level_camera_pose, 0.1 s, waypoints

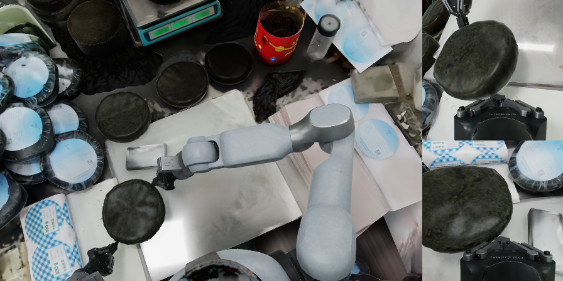R -194 1196 255, -56 82 -9, -18 -2 98, 0. L -297 1196 70, 25 77 59, 51 41 -76, 0. Camera 1277, 0 95 32, 100 0 0
R451799314444582491482498598000 L426799267525577559551541424000

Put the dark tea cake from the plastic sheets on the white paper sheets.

R446799311443582494487499599000 L422799265525577558550541424000
